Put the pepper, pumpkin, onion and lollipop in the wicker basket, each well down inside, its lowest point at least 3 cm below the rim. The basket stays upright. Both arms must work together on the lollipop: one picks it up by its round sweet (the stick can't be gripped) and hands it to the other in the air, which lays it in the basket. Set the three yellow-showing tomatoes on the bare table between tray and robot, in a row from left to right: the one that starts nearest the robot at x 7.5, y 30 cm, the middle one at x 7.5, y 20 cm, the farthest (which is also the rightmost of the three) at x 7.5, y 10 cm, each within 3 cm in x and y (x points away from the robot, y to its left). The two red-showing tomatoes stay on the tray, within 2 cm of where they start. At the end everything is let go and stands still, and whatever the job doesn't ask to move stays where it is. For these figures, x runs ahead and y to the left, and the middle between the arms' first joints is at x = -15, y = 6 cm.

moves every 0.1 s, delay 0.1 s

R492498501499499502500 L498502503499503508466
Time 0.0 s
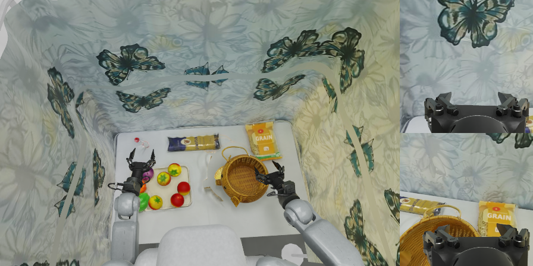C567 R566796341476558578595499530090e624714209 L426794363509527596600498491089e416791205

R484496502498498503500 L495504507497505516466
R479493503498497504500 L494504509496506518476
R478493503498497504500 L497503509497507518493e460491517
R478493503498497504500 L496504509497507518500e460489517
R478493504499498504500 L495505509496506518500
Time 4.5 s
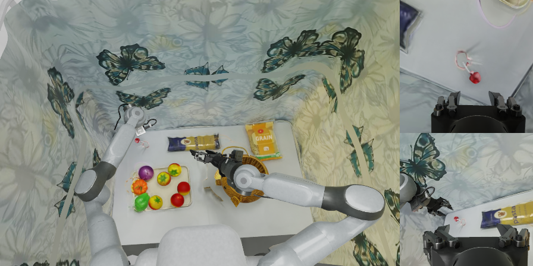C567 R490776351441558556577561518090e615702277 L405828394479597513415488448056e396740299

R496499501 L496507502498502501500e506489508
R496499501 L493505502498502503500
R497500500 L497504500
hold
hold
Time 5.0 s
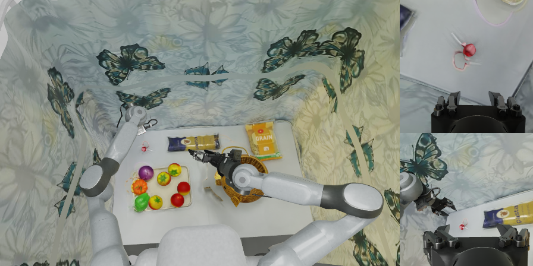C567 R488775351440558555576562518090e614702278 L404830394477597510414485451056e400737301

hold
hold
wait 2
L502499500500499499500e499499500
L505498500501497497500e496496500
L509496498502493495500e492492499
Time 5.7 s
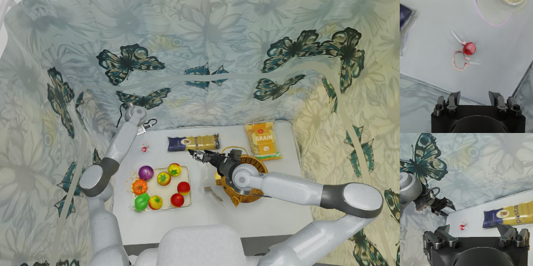C567 R488775351440558555576562518090e614702278 L404830394478597510415486450056e399737301

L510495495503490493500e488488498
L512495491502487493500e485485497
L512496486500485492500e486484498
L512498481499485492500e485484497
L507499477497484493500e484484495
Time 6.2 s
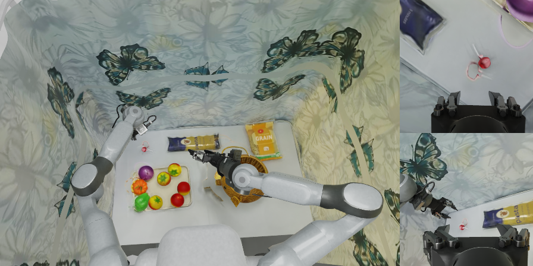C567 R488775351440558555576562518090e614702278 L411828390490599509428499431056e394730301

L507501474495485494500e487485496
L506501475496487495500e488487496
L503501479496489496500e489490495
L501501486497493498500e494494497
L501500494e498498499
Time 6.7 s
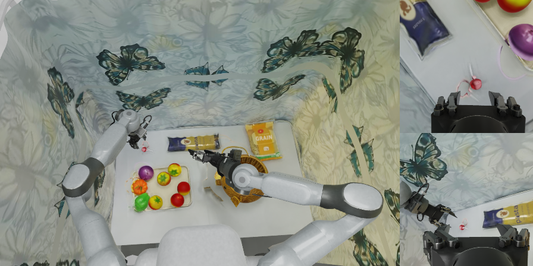C567 R488775351440558555576562518090e614702278 L414829379499600501447500415056e387724299

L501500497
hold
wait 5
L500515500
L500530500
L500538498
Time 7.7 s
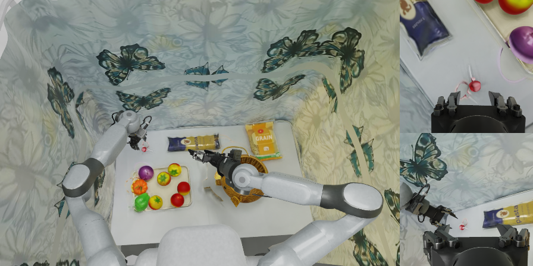C567 R488775351440558555576562518090e614702278 L415832378500600500448500414056e388725299

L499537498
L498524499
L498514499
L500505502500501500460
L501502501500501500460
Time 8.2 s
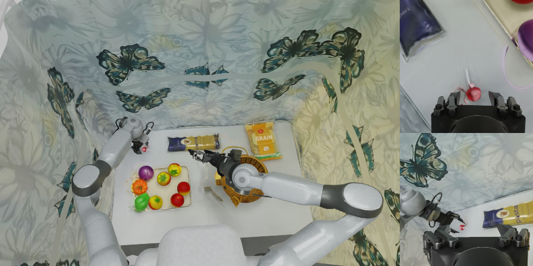C567 R488775351440558555576562518090e614702278 L414845377500600500448500414050e392732300

L500501501500500500460
L500500501500500501474
L500500500500500501474
L501501500500501500474
L501491500
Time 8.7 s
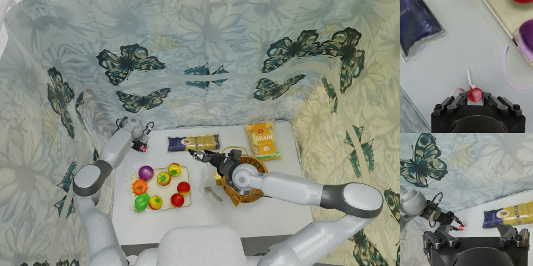C567 R488775351440558555576562518090e614702278 L414845377499600499448499414027e392731300

L500480501
L500464502
L502454502
L503470503
L503490502
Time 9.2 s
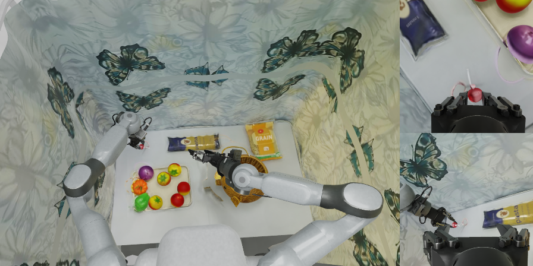C567 R488775351440558555576562518090e614702278 L414831377499600499448499415027e388725299

L501502498
hold
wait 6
L507498502501501498490e499497500
L525492505504504494490e498489501
L548483508506508488490e497479502
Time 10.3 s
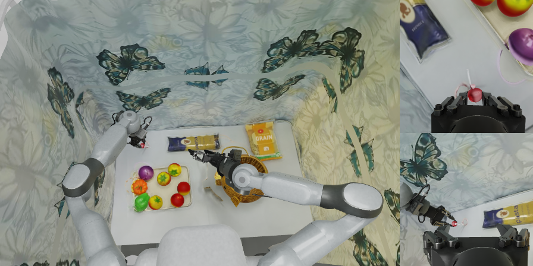C567 R488775351440558555576562518090e614702278 L415830377501600500447500415027e387724299

L567474505507510482490e497470503
L576468496507510478490e496462501
L579463484506509476490e496457499
L573460475503505475490e496455496
L564457470501501474490e496456494
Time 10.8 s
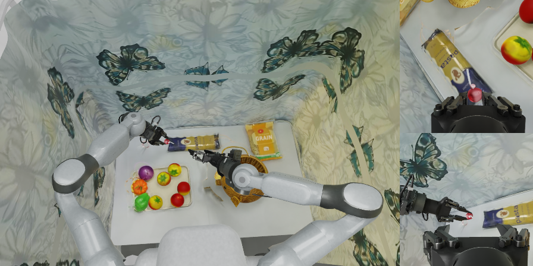C567 R488775351440558555576562518090e614702278 L451816377538592509442531424027e386708299

L550457471500497476490e496457491
L535460474498493479490e497461490
L523465481498491482490e497468490
L511474488498492487490e497476491
L504485492499495493490e499485494
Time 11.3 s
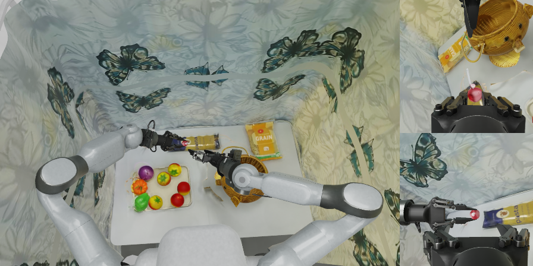C567 R488775351440558555576562518090e614702278 L477792365574566515471552419027e384688295

L501494496e499493497
L501499497
hold
hold
hold
R492509509500501500463
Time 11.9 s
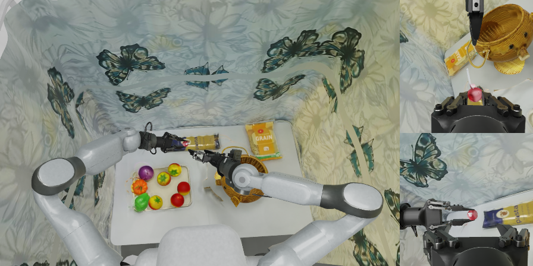C567 R488775351440558555576562518090e613702279 L477790364576563517476552418027e384684294

R483517518500501500463
R479520517499499500474
R481518514499499500492
R485514512
R487512508
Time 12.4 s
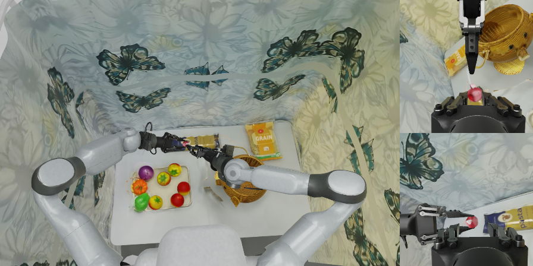C567 R482782359441558556576562516054e607703288 L478790364576563517476552418027e384684294

R489509507
R491507505
R492505504
R494505504
R495504504
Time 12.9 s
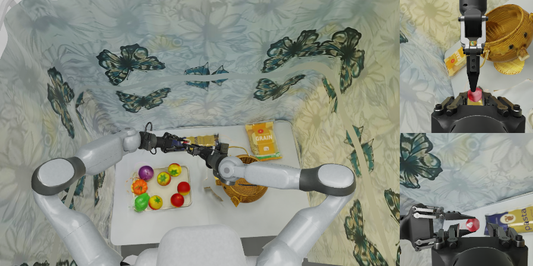C567 R477787363441558556576562517054e602705294 L478790364576563517476552418027e384684294

R495504504
R494504503
R495503502
R497501501500499500460
R499500500500499500460
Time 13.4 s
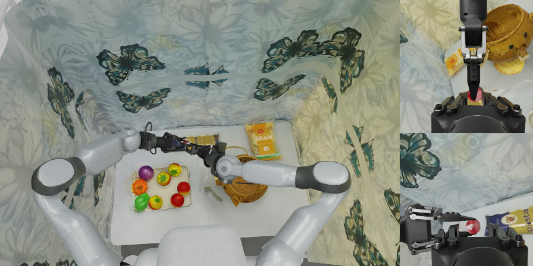C567 R475788365441558556577562517048e599706296 L478790364576563517476552418027e384684294

R500499500500500500460
R499499500500500500474
R499499500500500500474
R500499500500500501474
hold
hold
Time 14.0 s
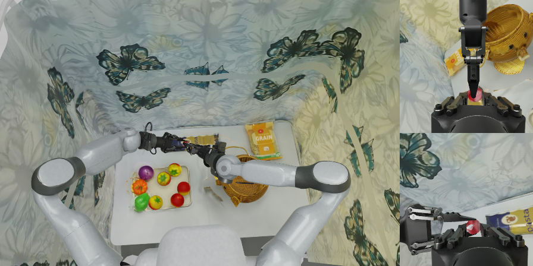C567 R475789365440558555576562517026e599706297 L477790364576563517476552418027e384684294

hold
hold
L500500500500500500527
L500500500500500500527
L500500500500500500523
L500500500500500500507
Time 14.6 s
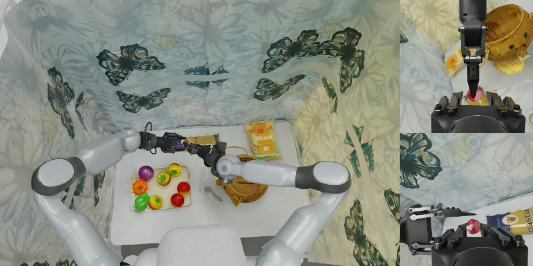C567 R475788365440558555576563517026e600706296 L477790364576563517476552418049e384684294

hold
hold
hold
R509492491 L500500500500500500537
R518484483 L500500500500500500537
R523480482500500499490 L500500500500500500525
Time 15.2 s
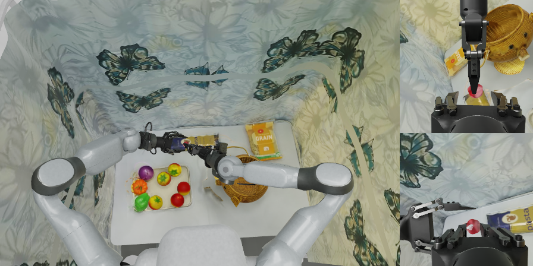C567 R477786362440558555576563517026e602705294 L477790364576563517476552418073e384684294

R528486484499500496490 L500500500500500500508
R531490485499501495490
R534498487498501493490 Le495505498
R536505488496500490490 Le495506498
R535506492496501490490
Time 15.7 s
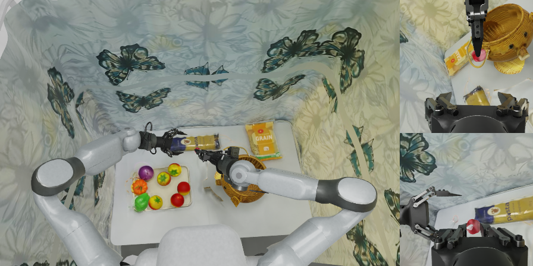C567 R491783353445565552582556515026e612702281 L477790364576563518476553419089e383685293

R534505492497501491490
R535508490496501490490
R534508491496501490490
R532507491496501490490
R533507490496501490490
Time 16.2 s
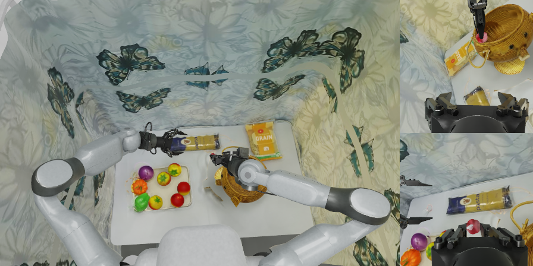C567 R508787348459578547591541510027e617700273 L477790364576563518476553418089e382686293

R533507490496500490490
R534508491496500490490 Le496505498
R534508491496501490490 Le496506498
R534508490496501490490
R533508489496500490490
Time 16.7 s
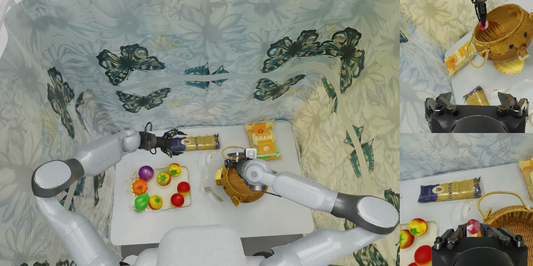C567 R526791342475588540597524507027e620699267 L477790364576563518476552418089e381687293

R533510490496500490490
R533511490496501490490
R533511491496501490490
R529517494496501492490
R526524498496501493490
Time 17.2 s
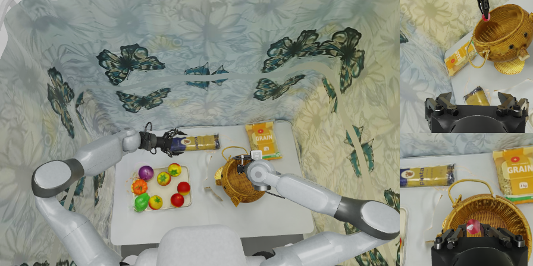C567 R542797337491594534600507506027e621700265 L477790364576563518476553418089e381687293

R518532503497500494490
R509536507498500496490
R505536506
R503536507
R502537508 Le496505499
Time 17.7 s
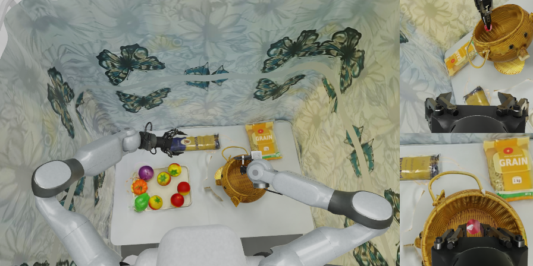C567 R548812340497595531600501505026e618701271 L477790364576563518476552418089e381687293

R501537508 Le496505498
R501537508
R500537509
R501537509
R500536509
